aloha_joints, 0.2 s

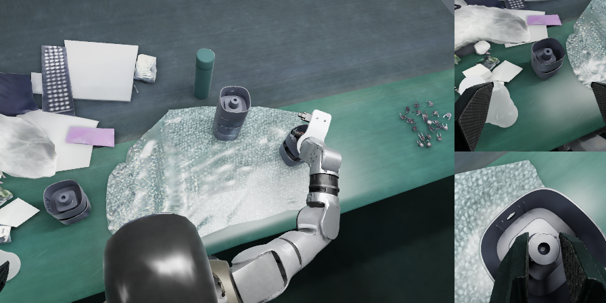R joints -25 -65 -13 31 71 55 -21, 298 -455 105, 53 -41 -74, -61 -80 1, 24. L joints 36 63 101 -37 -58 84 -63, 162 282 272, 76 -29 -58, -35 -94 1, 82. Camera 2 -4 865, 37 -26 -89, -32 -94 14
[0.637, 1.100, 1.771, -0.647, -1.007, 1.474, -1.101, 1.00, -0.433, -1.126, -0.219, 0.539, 1.242, 0.967, -0.359, 0.29]

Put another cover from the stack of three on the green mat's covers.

[0.637, 1.100, 1.771, -0.647, -1.007, 1.474, -1.101, 1.00, -0.349, -1.113, -0.264, 0.385, 1.306, 1.000, -0.413, 0.00]
